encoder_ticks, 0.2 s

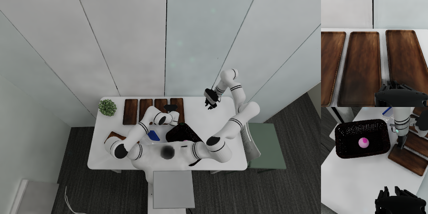R joints 56 64 -107 -61 -93 -106 78, 355 -303 261, -9 15 -98, 86 51 0, 17. L joints -119 -129 29 -47 69 -28 -103, 373 -52 29, 43 -1 -90, -1 -100 0, 6. Camera -186 23 1305, 46 1 -89, -1 -100 -2
2680,2774,829,1350,991,838,2934,17,699,576,2379,1511,2837,1724,871,6

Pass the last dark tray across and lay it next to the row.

2680,2774,829,1350,992,838,2934,18,764,575,2317,1537,2952,1677,857,0
